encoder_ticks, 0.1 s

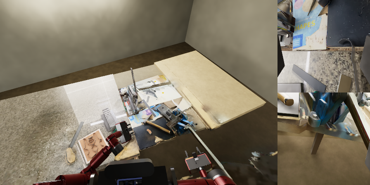R joints 53 -91 77 115 -51 -15 -153, 294 -425 129, 93 2 -36, 13 -95 29, 78. L joints -106 -113 145 -92 15 76 25, 501 30 161, 58 -44 -69, -81 -28 -51, 60. Camera -94 -40 1230, 68 -2 -73, -7 -100 -4
2651,1012,2922,3361,1473,1881,303,78,845,762,3700,997,2223,2912,2336,60

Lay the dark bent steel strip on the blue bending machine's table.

2651,1012,2922,3361,1473,1881,303,77,855,774,3687,976,2207,2917,2339,60
